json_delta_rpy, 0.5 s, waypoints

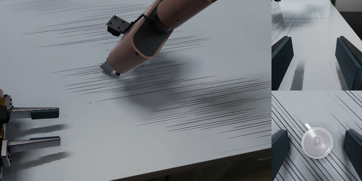R 583 13 19, 37 44 -82, 76 -64 0, 55. L 437 139 39, 0 -98 -22, -100 0 0, 44. Camera 209 49 433, 56 -12 -82, -20 -98 0

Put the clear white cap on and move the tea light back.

{"right": {"position": {"x": -13.8, "y": -17.6, "z": 50.0}, "rotation": {"roll": -0.1, "pitch": 0.3, "yaw": -0.1}, "grip": 0.71}, "left": {"position": {"x": 0.2, "y": -0.7, "z": -0.4}, "rotation": {"roll": 0.0, "pitch": 0.0, "yaw": -0.3}}}
